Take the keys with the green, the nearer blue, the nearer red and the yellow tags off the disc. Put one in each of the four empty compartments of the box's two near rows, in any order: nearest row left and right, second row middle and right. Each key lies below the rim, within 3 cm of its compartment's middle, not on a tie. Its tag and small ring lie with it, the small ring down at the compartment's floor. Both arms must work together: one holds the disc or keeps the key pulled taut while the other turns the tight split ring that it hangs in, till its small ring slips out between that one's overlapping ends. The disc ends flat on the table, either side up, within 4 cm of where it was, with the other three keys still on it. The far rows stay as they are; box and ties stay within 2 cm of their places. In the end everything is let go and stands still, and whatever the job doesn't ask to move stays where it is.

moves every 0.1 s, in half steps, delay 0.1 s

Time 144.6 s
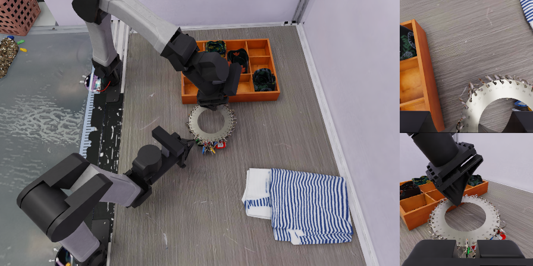C564 R491694340567517572574499432001 L508690370555583494475509404028

R503456514535486516499 L496504504
R501454516537486518499 L496504506
R501454518522494499499 L496502506
R501454516507502480499 L496502506
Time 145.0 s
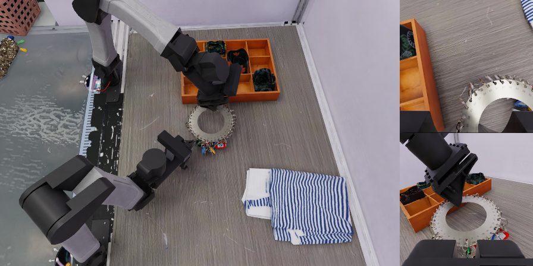C564 R491694340562518576575512435001 L508690370555583494475509404028

R503454516494510466499 L496502506
R507454512486516455499 L498502506
R512452509480518453499 L498500506
R516452505480518451499 L498500504
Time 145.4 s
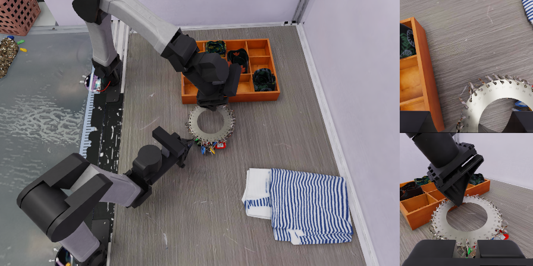C564 R490695341566518572574499433001 L508691370554584494475509404028

R518452505497510470499 L500498504
R518452507517500489499 L500498506
R516454511528494503499 L500498508
R511454513536492510499 L500498508
